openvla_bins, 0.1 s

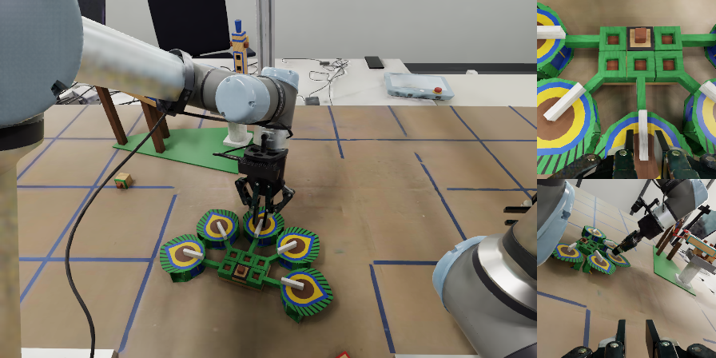R 435 66 536, -90 2 44, 13 -94 32, 20. L -18 92 684, -13 94 33, -95 -21 23, 20. Camera 587, -1 -75 -67

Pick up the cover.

128 128 128 128 128 128 60 128 125 127 128 128 128 59
